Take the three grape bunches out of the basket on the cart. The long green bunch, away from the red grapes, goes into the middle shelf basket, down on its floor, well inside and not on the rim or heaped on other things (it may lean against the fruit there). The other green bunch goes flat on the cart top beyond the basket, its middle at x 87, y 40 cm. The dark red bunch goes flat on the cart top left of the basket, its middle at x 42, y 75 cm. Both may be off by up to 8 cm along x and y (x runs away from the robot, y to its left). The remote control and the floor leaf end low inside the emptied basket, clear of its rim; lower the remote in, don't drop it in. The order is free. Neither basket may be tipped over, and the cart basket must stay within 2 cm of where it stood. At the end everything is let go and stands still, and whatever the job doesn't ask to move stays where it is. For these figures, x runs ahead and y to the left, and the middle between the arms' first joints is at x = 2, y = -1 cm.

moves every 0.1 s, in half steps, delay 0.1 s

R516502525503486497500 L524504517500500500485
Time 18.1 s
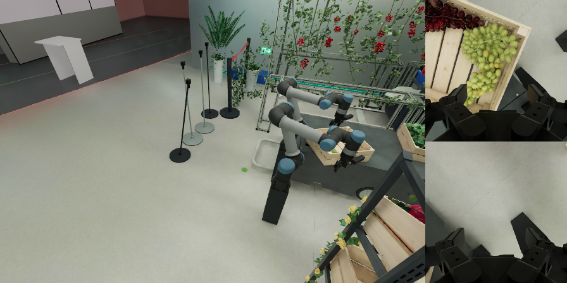C539 R714761497502600501411502455085 L758759616499600499411499455085

R531502548506472492500 L549506536500502500485
R556504584510452488500 L583512561500502500487
R565506600511444485500 L599514574
R575508616513436485500 L613516585500504500500
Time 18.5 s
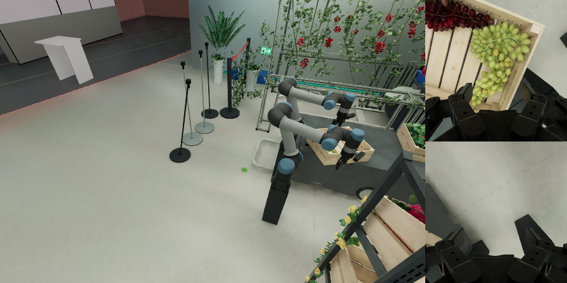C539 R721761507506600506422509438085 L768760623499600499410499456070

R576508618515436484500 L616516587
R576506618515434484500 L618518586
R576508618515434484500 L618518586500504500500
R576506618515434482500 L616518589
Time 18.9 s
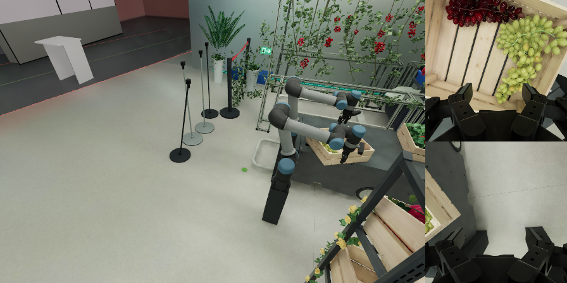C539 R735762529511598518454522414085 L790763638500600499409499458070

R576508618515434482500 L616518589
R574506619515434482500 L616518589500502502500
R574508619513434485500 L616518587500504502500
R574506619513434485500 L616520587
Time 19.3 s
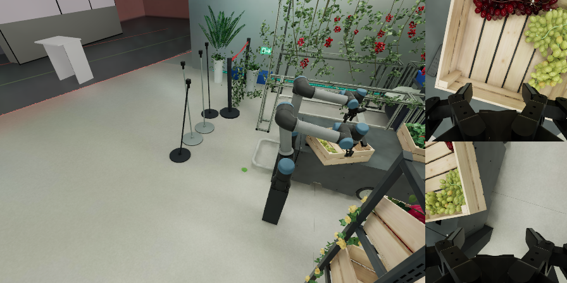C539 R749763550512594532496533406085 L811766654500600499408499460070

R573508617513434485500 L616524587500504500500
R573508617515434484500 L616532587
R573508617515436484500 L614538587500506500500
R571508617515436482500 L609552584
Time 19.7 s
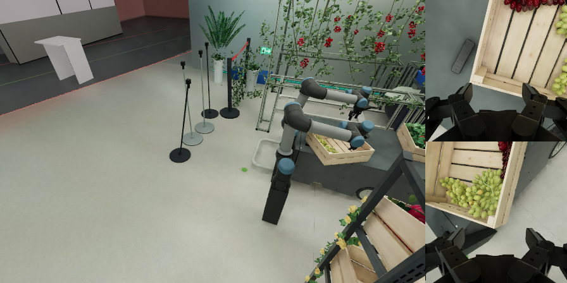C539 R763764571505590544537539416085 L832770670500600499407499462070

R569510618515434482500 L607560583500504502500
R560520614515434484500 L594574571500504502500
R551528609513434485500 L581582562
R535542603513434485500 L555576543
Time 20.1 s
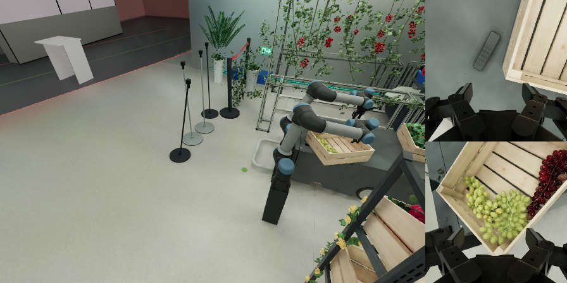C539 R775766592495585552571540442085 L851780683500600499406499465070

R524550599513434485500 L536562531
R506564593515434484500 L513534513
R495574589515434484500 L506518507
R481584578513438485500 L498506502
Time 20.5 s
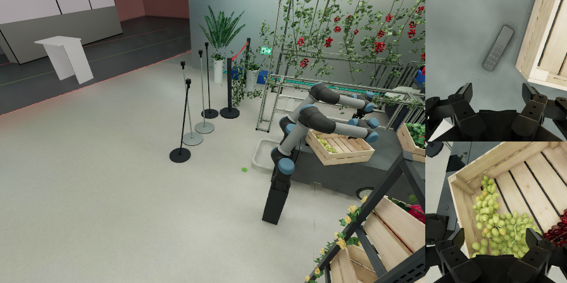C539 R779776610481582554592534480085 L858789688499600499406499465070

R475588571511442487500 L498506502
R473574551510454490500 L498504502
R476560538508464492500 L498504502
R485532518503482497500 L498504500
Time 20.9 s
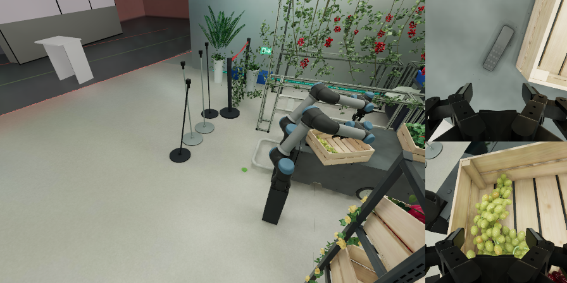C539 R776788621471580552596527512085 L858789688499600499406499465070

R492516508500494500500 L498504500
R498504500
R496504501
R496504501
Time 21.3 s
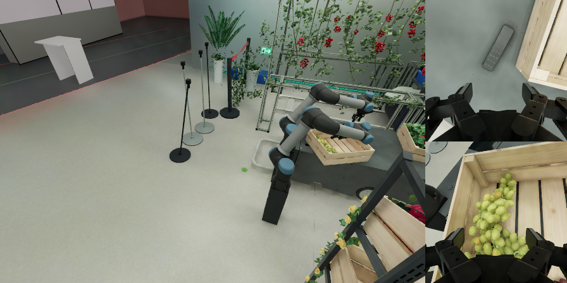C539 R774792623469580551595525519085 L858790688499600499406499465070

R496504501
hold
hold
R492516510 L506510490498514500496
R486530520 L511518483494528501500
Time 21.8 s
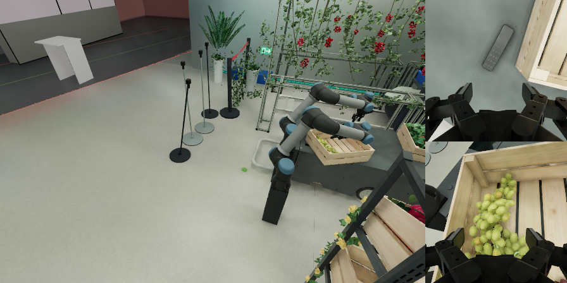C539 R774792623468580551595525519085 L858790688499600499406499466070

R480548531 L520536471490548502500
R477554536 L527546463488556503500
R474560541500498500500 L528570461488558503500
R474560541 L528584461488554501500
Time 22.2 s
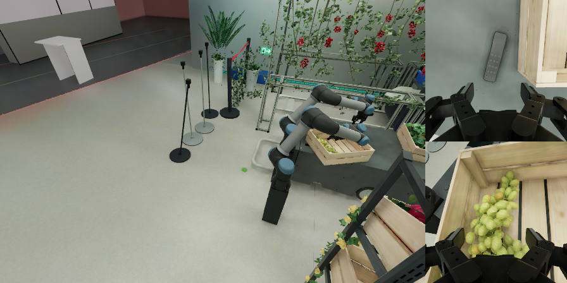C539 R771800629468580551595525520085 L861797684496600494400496494067

R476558538 L519602473492536500500
R477554536 L513610483494520501500
R482542529 L502604491
R485536524 L503592493
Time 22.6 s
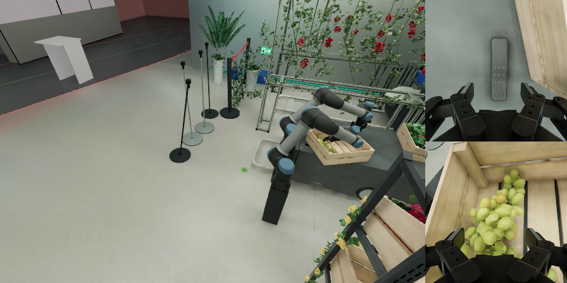C539 R766810635468580550595525520085 L864816680494599490401495515067

R488530519 L501566496
R488530519 L501550496
R489528517 L501538496
R489526515 L499536496
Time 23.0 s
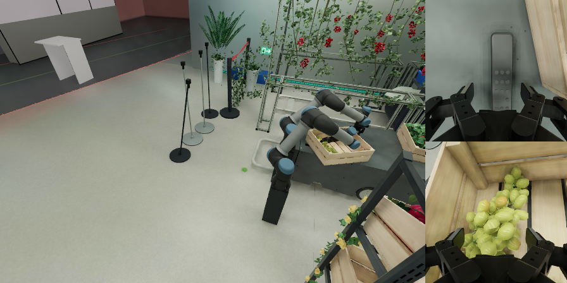C539 R764815639468580550595525520085 L864827680493599490401495515067

R492516510 L501522496
R497508505 L499510496
R500502502500500502460 L501502496500500498460
R500502500500500500460 L501500496500500498460
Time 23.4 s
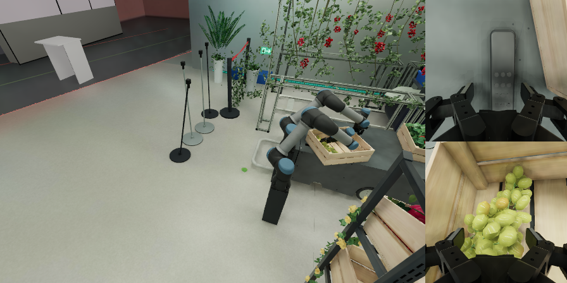C539 R763818641468580550595525520084 L864831680493599490401495515066

R500500500500500500460 L501500496500500500460
R500500500500500500460 L501496496500500500460
R500500500500500500460 L503496497500500500467
R500502500500500500460 L503498497500500498466
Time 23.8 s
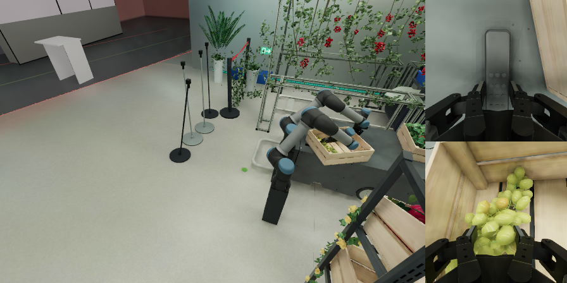C539 R763818641468580550595525521049 L864832680493599490401495515034

R500502500500500500460 L502496498500500500466
R500502500500500502460
R498502500500500502460
R498500500
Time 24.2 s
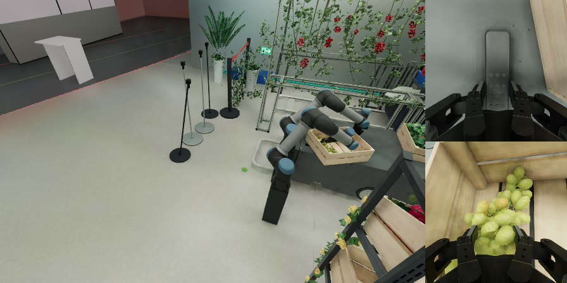C539 R763818641468580551595525521048 L864832679493599490401495515034

R498500500
hold
R500500500
R508486498500514500490 L502468502
R516470498500528500490 L502440500
R531448501500550500490 L502396500
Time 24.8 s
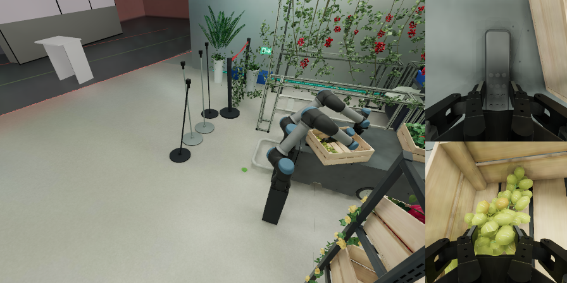C539 R764817641470580552595525516048 L864829679493599490401495515034

R544436506502558500490 L500374500
R543412507502554500490 L500358502
R536396506500542500490 L500358502
R519376504500522500490 L500380502
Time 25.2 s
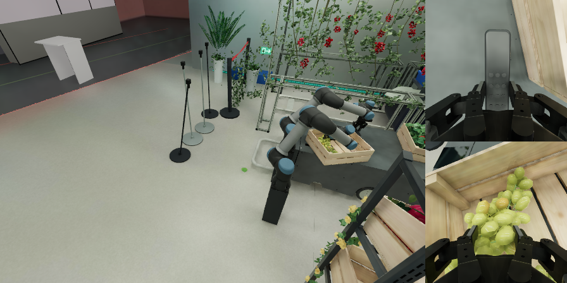C539 R770805642488580559596525485048 L864807679493599490401495515034

R511366502500508498490 L500400502
R502376500 L500446502
R504390499 L500476502
R502436500
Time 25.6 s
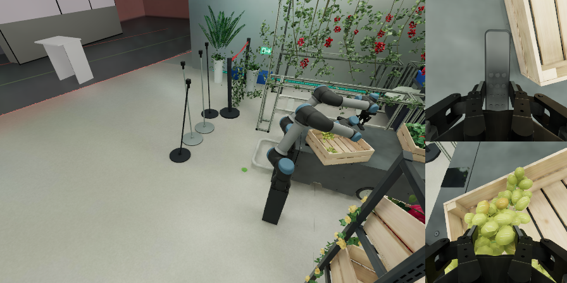C539 R772784642492580559594525479047 L864791679493599490401495515034

R502466502
R502492500
R502492500
R502492500
R502492500
R502494500
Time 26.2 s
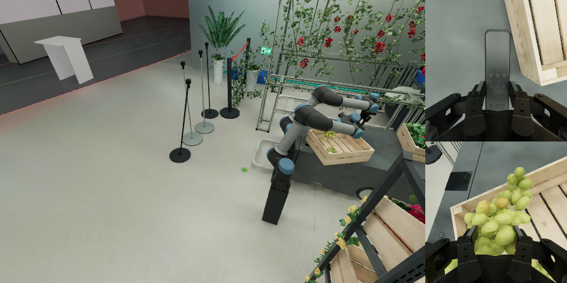C539 R772779642492580559594525479047 L864791679493599490401495515034

hold
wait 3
R503490469500512500490 L471494488500496500490
R505480439498526498490 L443490474500492500490
R509468395495542497490 L411484458500488500490
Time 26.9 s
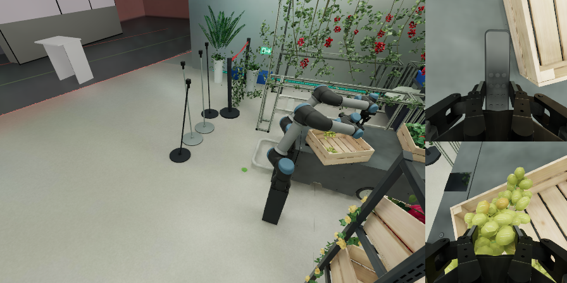C539 R773777639495580559594525475047 L861791678493599490401495514034

R511462375493550497490 L401482450500486498490
R511458356493556497490 L394478446500484498490
R509458357493556497490 L394480446500484500490
R507460357493556497490 L394482446500484500490
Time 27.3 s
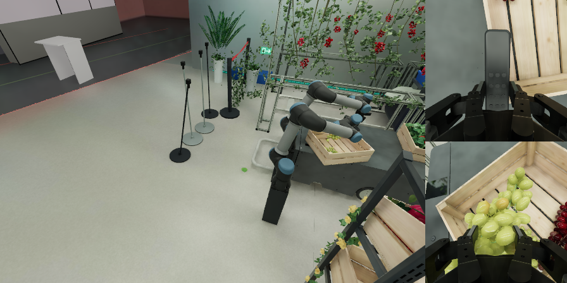C539 R774771620512582556584522451047 L845788672495599489400496506034

R507460357493556497490 L394486446500484500490
R505460356493558497490 L398510447500484500490
R502462354493558497490 L400534449500484500490
R498464353493558497490 L426576461500488500490
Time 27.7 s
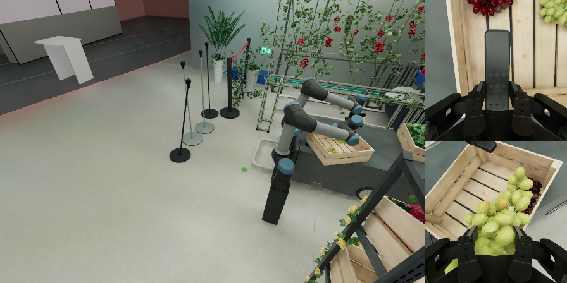C539 R776762590534584543558517420047 L824787661496599489400495494034

R496464353493558495490 L448602471500492500490
R492464354493558495490 L478626484
R490466355493558495490 L490632490
R488468353495558495490 L499626496
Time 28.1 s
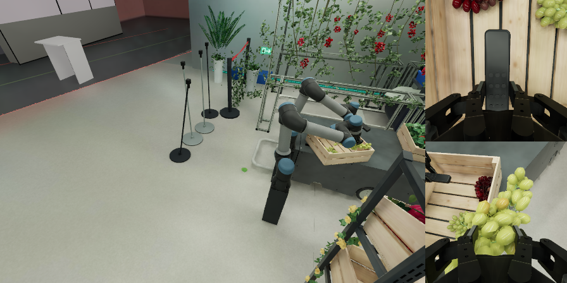C539 R775755564549584524526512404047 L815805657497599489401496489034

R486468354495558495490 L499616496
R481468353495558495490 L499586496
R479468353493558495490 L497562497
R475470354495560495490 L497542497
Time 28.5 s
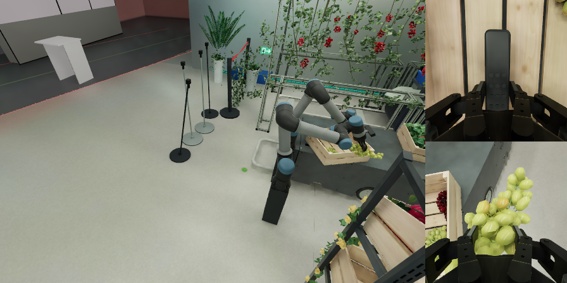C539 R773749540556583504495508400047 L815822657497599489401496489034

R474472354495560495490 L497538497
R470472355495560495490 L499524496498500502520
R469472353492558494490 L499514496498500502520
R466468356492558494490 L499506496500500502520
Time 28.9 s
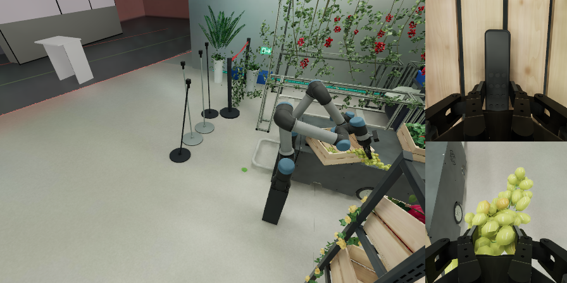C539 R767742510555580477455505411047 L815827657497599489401496489037

R464466356492556494490 L500506498500500500513
R456464358492554494490 L500474498
R454464359492552494490 L500442498
R449464362492552494490 L497392497
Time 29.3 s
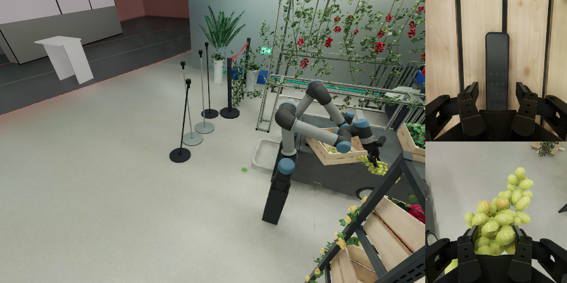C539 R760736484546577455427504432047 L814825657497599488401496489054

R447462364490550494490 L494370493
R439462366490548494490 L478356476502502498500
R437462366490548494490 L465360461503502495500
R432460370490546494490 L437382436504504491500
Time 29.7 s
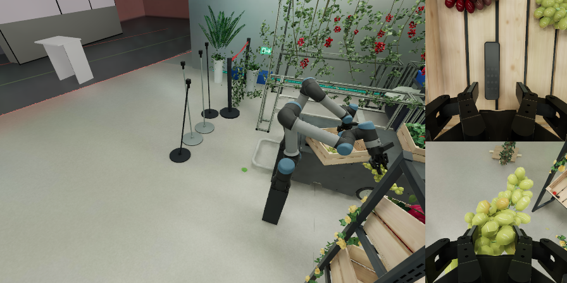C539 R750728460532572438410504457047 L812803655497599489401496490054

R430460372488544494490 L421404421506504488500
R425458375487540495490 L403442407506504488500
R423458376487540495490 L398464402508504488500
R418456379487538495490 L391488399506504488500
